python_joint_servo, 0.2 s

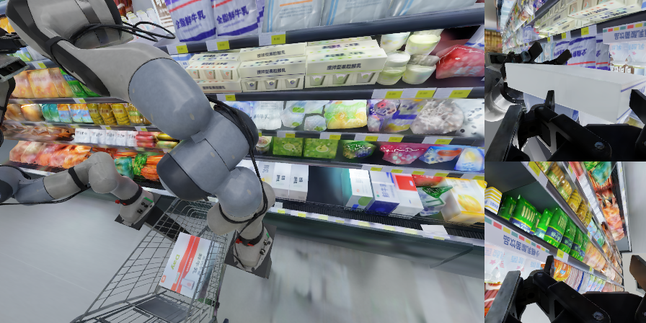R joints 47 -19 14 -87 9 122 -10, 228 164 294, 30 73 -62, -94 34 -6, 88. L joints -36 -75 16 -120 -25 116 28, 200 300 353, 52 -83 -18, 84 54 -8, 88. Camera -230 -561 442, 55 34 -76, 33 -93 -18
right.servo_j([0.825, -0.325, 0.243, -1.523, 0.165, 2.122, -0.179])
right.gripper.move(0.088)
left.servo_j([-0.628, -1.306, 0.274, -2.096, -0.428, 2.029, 0.487])
left.gripper.move(0.088)

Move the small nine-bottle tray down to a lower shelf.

right.servo_j([0.832, -0.372, 0.281, -1.656, 0.162, 2.270, -0.144])
left.servo_j([-0.615, -1.472, 0.237, -2.274, -0.475, 2.048, 0.495])
